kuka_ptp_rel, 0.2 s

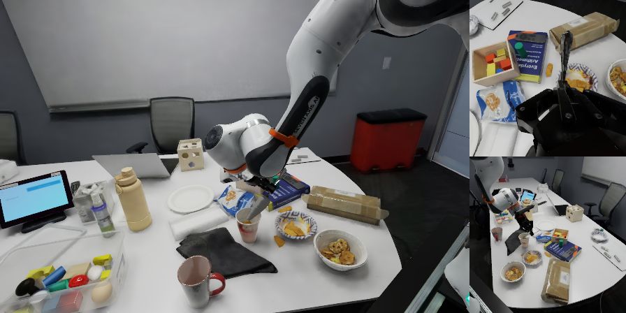R joints 15 32 13 -113 -51 117 -29, 533 126 172, 8 -64 -77, -100 -4 -7, 7. Camera 18 590 630, 77 -48 -42, -56 -83 -7

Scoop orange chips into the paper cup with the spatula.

PTP_REL {A1 1.78, A2 1.05, A3 -0.32, A4 1.52, A5 -0.73, A6 -3.06, A7 0.93}
GRIP(0.3)
